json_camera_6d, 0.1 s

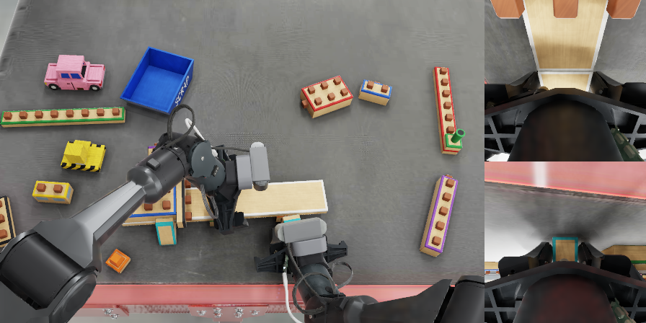R 90 136 864, -18 -42 89, -98 15 -13, 31. L -7 75 867, 36 40 85, -8 -89 45, 63. Camera 840, 3 -46 -88
{"right": {"position": [0.090, 0.136, 0.864], "rotation": [0.078, 0.896, 0.436, -0.981, 0.148, -0.127], "gripper": 0.031}, "left": {"position": [-0.007, 0.075, 0.867], "rotation": [-0.930, 0.229, 0.288, -0.080, -0.890, 0.450], "gripper": 0.063}}

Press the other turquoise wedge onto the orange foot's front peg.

{"right": {"position": [0.088, 0.130, 0.865], "rotation": [0.073, 0.890, 0.450, -0.980, 0.147, -0.131], "gripper": 0.000}, "left": {"position": [-0.009, 0.084, 0.872], "rotation": [-0.938, 0.219, 0.268, -0.074, -0.883, 0.463], "gripper": 0.022}}
